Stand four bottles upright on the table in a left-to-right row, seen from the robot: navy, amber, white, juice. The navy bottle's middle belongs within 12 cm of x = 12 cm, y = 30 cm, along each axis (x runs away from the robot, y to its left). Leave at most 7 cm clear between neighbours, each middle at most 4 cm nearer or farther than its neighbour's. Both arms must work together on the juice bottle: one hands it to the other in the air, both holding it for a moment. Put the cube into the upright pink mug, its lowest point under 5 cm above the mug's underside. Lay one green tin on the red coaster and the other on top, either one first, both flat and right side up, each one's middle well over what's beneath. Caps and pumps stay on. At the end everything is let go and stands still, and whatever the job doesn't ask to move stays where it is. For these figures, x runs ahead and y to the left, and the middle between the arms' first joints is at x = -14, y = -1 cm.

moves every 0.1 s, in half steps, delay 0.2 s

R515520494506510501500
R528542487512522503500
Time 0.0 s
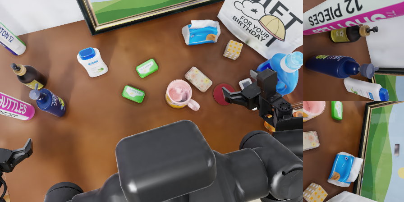C579 R567710317457557570585501552107e592679194 L388712271512558581599501485107e436684162

R547570464511538505500e455426430
R561576449515548506500e488404438
R571566416507554505492
R573546400501556506492
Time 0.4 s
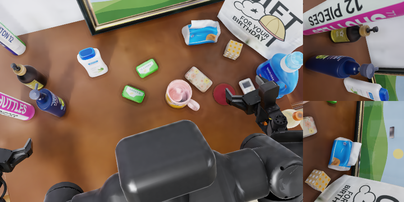C579 R575716315472547584594497534107e586671185 L388712271512558581599501485107e436684162

R572512392498556504487e506380467
R569496388494554501492e511376477
R567490388494552501491
R570492390496556501494
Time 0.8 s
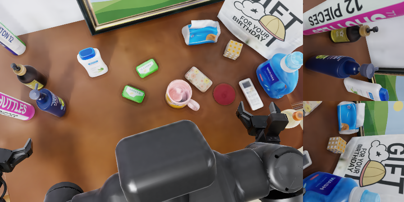C579 R591721297508542590600498493096e585650177 L388712271512558581599501485107e436684162

R571500400498554502500e500446498
R561506413502548502500e508472501
R542508439502534502500
R527508459502524502500
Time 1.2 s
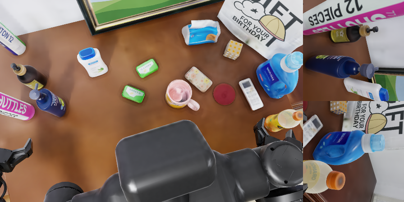C579 R606718277541542581589499455089e584636175 L388712271512558581599501485107e436684162

R517502480500512500500e510498503
R505502493e517498506
hold
R498502498
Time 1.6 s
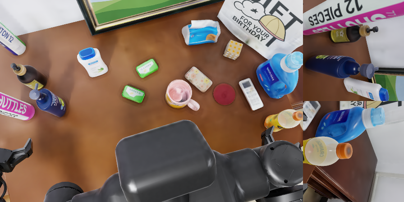C579 R611719270552542574582500443089e584635175 L388712271512558581599501485107e436684162

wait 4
R514514520
R527526540
R542532568e578562536
R550538579e594568552
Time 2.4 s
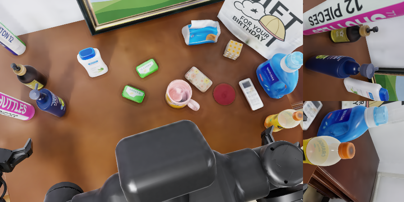C579 R613721272552543574582500442089e587637176 L388712271512558581599501485107e436684162

R539530574
R531522554
R517510526502500500460e531518524
R507500511502500498460e522504515
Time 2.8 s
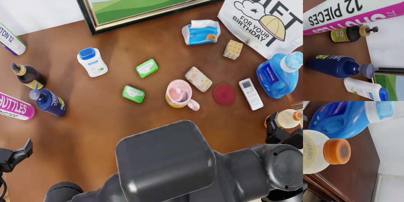C579 R621728284552543574582500443089e600647183 L388712271512558581599501485107e436684162

R498500502500498500460
R500502500500500500460
R500502500500500500460
R500502500500500500460
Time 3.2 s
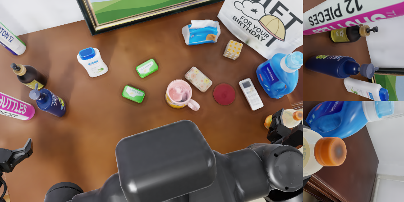C579 R623729287552542574582500443061e604649186 L388712271512558581599501485107e436684162

R500502500500500500460
R500502500500500500460
R490482499
R482462500
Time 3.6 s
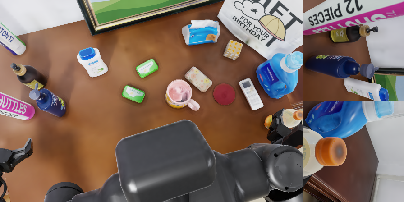C579 R623729287552542575582500443059e604649186 L388712271512558581599501485107e436684162

R482452502
R485456504e521462509
R494474503e521476511
R493488505
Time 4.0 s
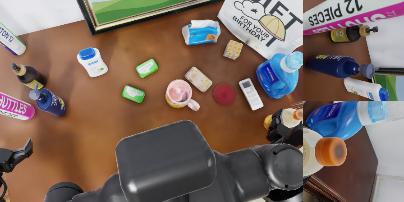C579 R620723286552542574582500442059e604645185 L388712271512558581599501485107e436684162

R498494504
R498494504
R498496504
R498496504
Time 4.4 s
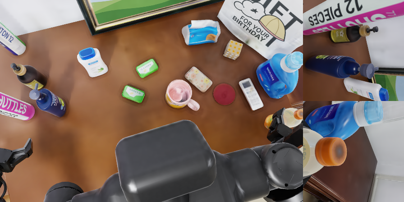C579 R619721286552542574582500442059e606642186 L388712271512558581599501485107e436684162

R498496504
R499496504
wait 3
R470496496500486500490
R438492492502472500490
R399494483500456500490
R374494478500444500490
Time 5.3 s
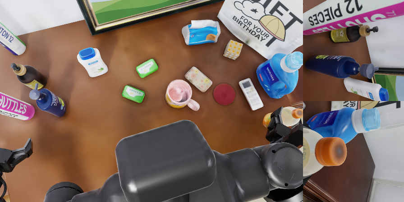C579 R617720287549541577584500446059e606641186 L388712271512558581599501485107e436684162

R362496474500438500490
R360498476500438500490 Le491486491
R359500480500438500490 L522502501502504500500e502482484
R359500482502438502490 L545508498502508498500
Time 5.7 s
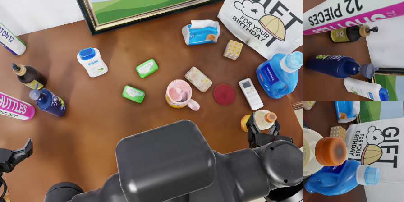C579 R589717284512538592599500487059e609635188 L388712272512558581599501485107e436684162

R358502488504438502490e522520519 L581512498504514497500
R356502494504438502490e522534521 L605516499507518495500
R359504502504442502490 L625518500509520493500
R356506508506440503490 L633518499509522493500e529448461
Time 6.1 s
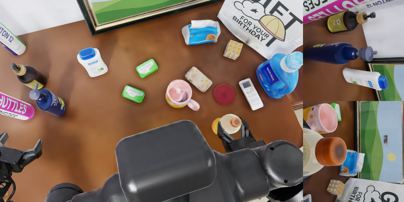C579 R560717281470537588595500533059e614637193 L399713272517555582598501478107e440681158

R356502510506440503490 L637518499509522493495e509438461
R353496512504440502490 L638522495507524493495
R353488512502440500490e513602568 L638522495507524493495
R353482514502440498490e498618576 L635518497507522493500e486464484
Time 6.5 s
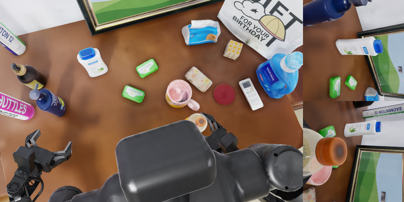C579 R531719282435535568572500569059e621651204 L424716272532549581593501464105e445673152

R355476516500442498490 L637516499509520491500e469468488
R353472518500442498490 L640518496507524491500
R361468519502444498490 L624516496507520493500
R369466518502448498490 L605510497507516493500
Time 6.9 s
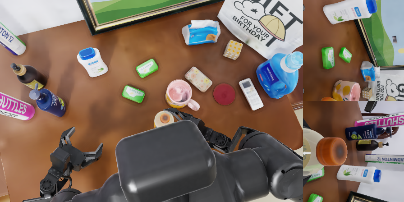C579 R502719283415540533536500593059e619674220 L451720272546543578586501449102e444668150

R401472516502462498490 L575506499505512495500e479508507
R430480511502474500490 L548504502502508496500e477506507
R465492504500486500490 L524500501
R486496500 L508498501
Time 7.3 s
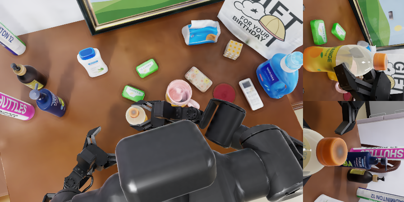C579 R482715285410542507507500600059e606696242 L468722271554539574581500441102e442669151

R497502496
R499502496
hold
hold
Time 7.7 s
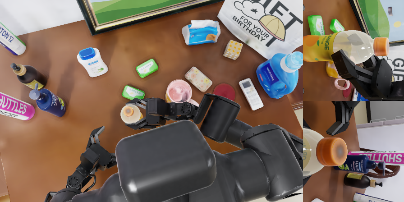C579 R477714286410543502502499600059e602699248 L471722271556538573579500439102e441670151

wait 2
L510506515
L518512531
L532520550
L541524562
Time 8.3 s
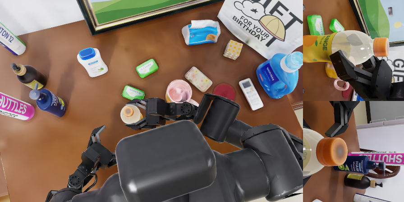C579 R477714285409542501501500600059e602699248 L472723273556538573580500439102e441672153

L544524564
L543522562
L532518548
L524512535e490532533
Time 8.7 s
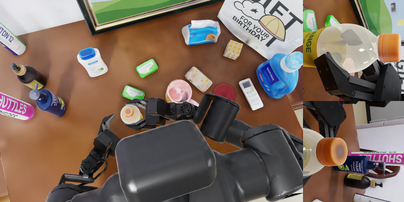C579 R477714285409542501501500600059e602699248 L480729284556539573580500439102e442684160

L510506517502500500460e486514516
L505502505502500500460
L500500500500500500460
L500502500500500500460
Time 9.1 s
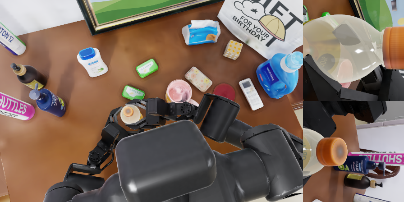C579 R477714285409542501501500600059e602699248 L484731290556538574580500439085e441690166

L498502502500500500460
L498500502500500500460
L500500502500500500460
L500500502500500500460
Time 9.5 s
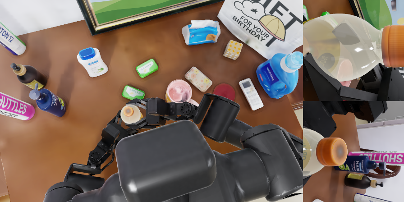C579 R477715286410543501502500600059e602699248 L484731290556537574580500439056e441690166

L498500502500500500460
hold
hold
hold
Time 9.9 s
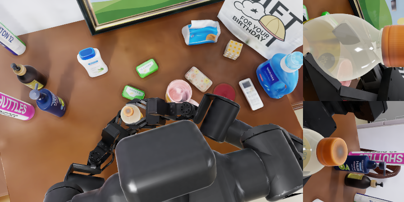C579 R477715286410543502502500600059e602699247 L484731290556537574580500439055e441690166

hold
R498498498500500502538
R498498498500500502538
R500500500500500500533
R503506504500502498514
R501504504
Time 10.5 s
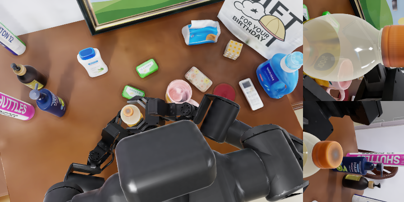C579 R477714285409541501501500600082e602699247 L484731290556538573579500439055e441690166

R501504504
R501502504
R502502502
R518496502
R532488502
R557474499
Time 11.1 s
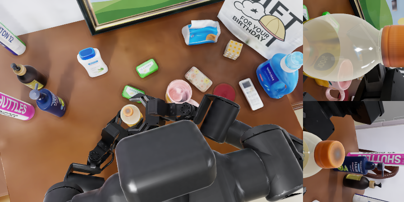C579 R477714285409542501502500600096e603698247 L484731290556538574579500439055e441690166

R573464497
R575466497 L494520497500494500490
R569470499 L489542495500490500490e496496498
R551480498 L488564486496490499490e494498499
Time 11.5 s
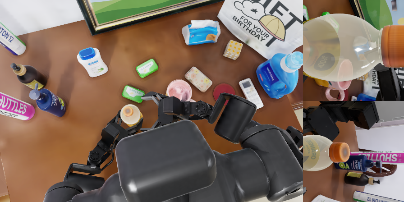C579 R489709285409541501502500600096e612691243 L484731290556537574580500440055e441690166

R534488498 L492568485496494499490
R517494496 L497554492
R504498497 L501540496
L504518499500500500530
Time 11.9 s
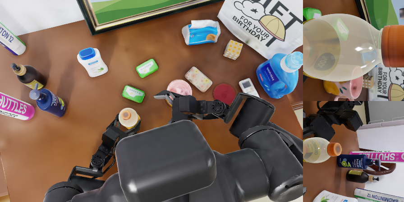C579 R498705285409542502502500600096e619683238 L481742289551538577584500445055e441690166

L504508499500500500530
L504506499498500500526
L502508496498500500509
L502506496
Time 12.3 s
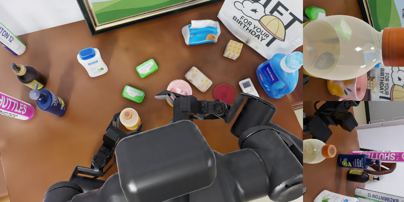C579 R498705285409542502502500600096e620682238 L481744289551537578584500445079e442691167

L502506496
L501504496
L501504496
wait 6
L488496482
L477492463
L453484444
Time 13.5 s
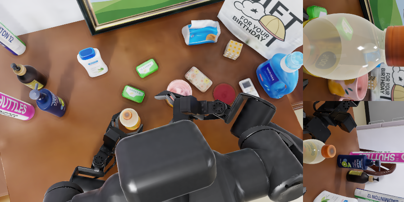C579 R498705285409542502502500600096e620682238 L481745288551537578584500445084e441690166

L438480434500496500500
L413476473502480498500
L396474513502466496500
L396466559504456499500
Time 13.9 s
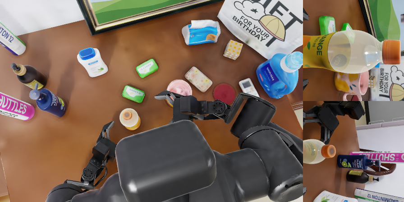C579 R498705285409542502502500600096e620682238 L471742278548537579585500448084e439683160

L407464581504452499500
L436452605506450499513
L455448615504448499513e533566555
L480442624498450498514e528580580
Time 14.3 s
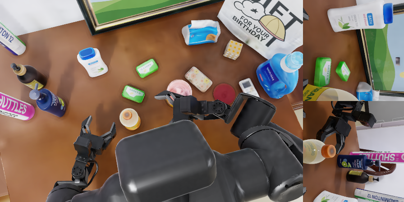C579 R498705285409542502502500600096e620682238 L452737289522536591597499477085e445685161

L494444626492452499507
L505442620488458497500
L508446610486462496500e555578656
L506454583490472497500e526552630
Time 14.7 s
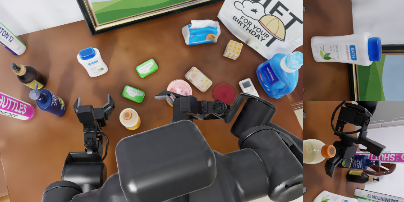C579 R498705285409542502502500600096e620682238 L446731309490541591599500511100e453698174

L508462564496484498500
L504482533498492500500
L504488517e493506521
L501496504e491502505
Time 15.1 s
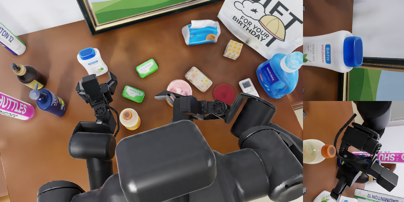C579 R498705285409542502502500600096e620682238 L446724325471550582594501533100e461709199

L500496502
L502496502
L502496502
L502496502
